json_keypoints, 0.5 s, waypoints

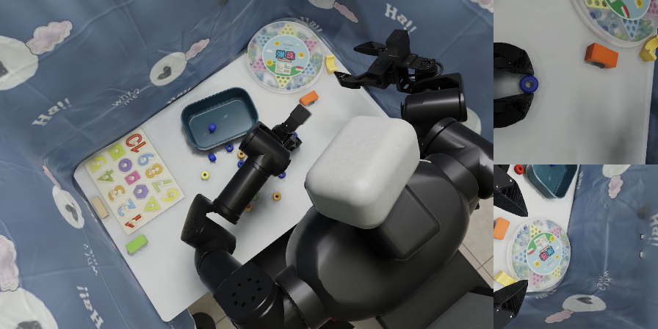R 378 -352 247, 80 17 -57, 24 -97 4, 92. L 325 -165 14, 7 -52 -85, -99 -13 0, 27. Camera 117 188 1157, 19 -14 -97, -60 -80 0
{"right": {"points": [282.0, -372.5, 315.4, 365.0, -297.2, 244.7, 391.7, -406.3, 249.2]}, "left": {"points": [316.3, -103.0, 116.3, 301.5, -168.4, 14.0, 348.2, -162.2, 14.1]}}

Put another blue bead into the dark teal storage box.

{"left": {"points": [314.8, -102.7, 115.4, 308.7, -166.8, 13.1, 337.9, -162.9, 13.2]}}
